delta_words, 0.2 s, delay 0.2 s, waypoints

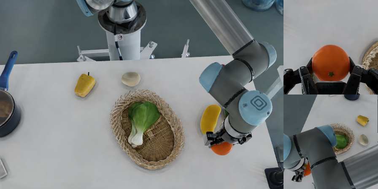R 285 891 290, -1 100 0, -100 -1 -7, 73. Camera 995, 2 88 47, 100 -2 0

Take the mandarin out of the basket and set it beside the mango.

R right 19 down 35 near 1 cw 3 close 40
